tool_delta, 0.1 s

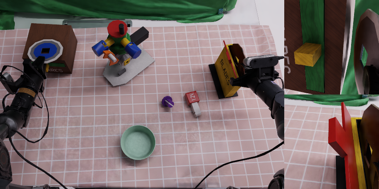R 336 734 390, -14 57 81, 98 0 17, 3. L -335 767 427, 7 25 97, 1 -97 25, 3. Camera 912, 1 93 37, 100 -1 0

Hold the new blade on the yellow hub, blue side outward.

R500500500500500500497 L501514495498501500497
